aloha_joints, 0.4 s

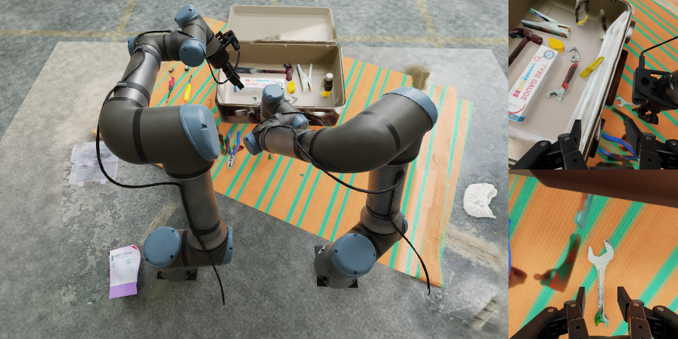R joints -50 -111 -112 -47 92 31, 493 -34 29, 0 0 -100, 15 -99 0, 45. L joints -83 -109 -83 -80 62 75, 638 93 248, 1 -50 -87, -92 -34 18, 60. Camera -173 -10 1034, 47 3 -88, 4 -100 -1
[-1.448, -1.903, -1.452, -1.402, 1.080, 1.304, 0.69, -0.872, -1.944, -1.958, -0.826, 1.598, 0.540, 0.51]

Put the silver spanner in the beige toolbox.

[-1.448, -1.903, -1.452, -1.402, 1.080, 1.304, 0.69, -0.877, -1.955, -1.948, -0.822, 1.598, 0.535, 0.51]
